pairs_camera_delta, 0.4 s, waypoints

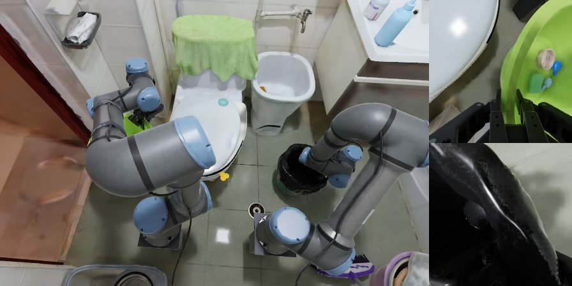R 568 186 1290, -12 46 88, 92 37 -7, 7. L -308 -79 1045, -13 61 78, -67 53 -53, 25. Camera 1427, 2 -49 -87

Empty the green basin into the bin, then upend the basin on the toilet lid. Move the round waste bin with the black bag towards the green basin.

R: position x=-67 y=-2 z=+15 rotation rx=+0.1 ry=-0.4 rz=-0.8 grip=-7 | L: position x=+90 y=-37 z=-82 rotation rx=+2.9 ry=+5.5 rz=+3.9 grip=-25
